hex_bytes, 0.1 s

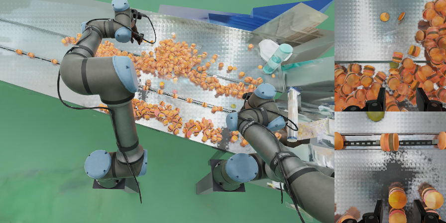R 414 946 429, 0 100 -1, 95 0 -31, 45. L -187 815 918, 10 95 29, 95 0 -32, 43. Camera 999, 1 88 47, 100 -1 0

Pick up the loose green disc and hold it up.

9797B77CF8017FE77A6AF800800800800800800803
